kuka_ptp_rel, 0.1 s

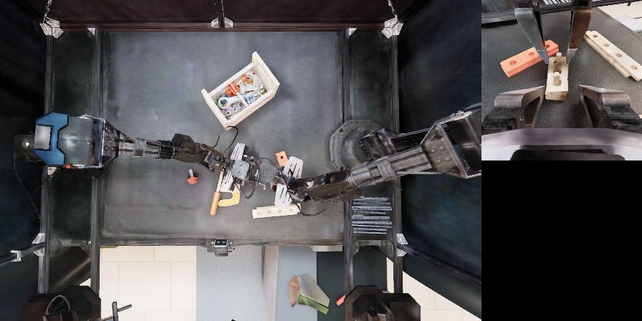R joints 28 -4 49 -26 32 69, -96 -174 28, 10 34 -94, -94 35 2, 27. L joints -2 35 16 38 -25 -28, -84 -120 13, -30 -81 -50, -94 34 1, 45. Camera -65 -60 817, 4 0 -100, 0 -100 0

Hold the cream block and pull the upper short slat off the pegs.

R: GRIP(13.5)
L: PTP_REL {A1 -0.04, A2 0.16, A3 0.04, A4 -0.35, A5 -0.14, A6 0.34}
L: GRIP(46.4)
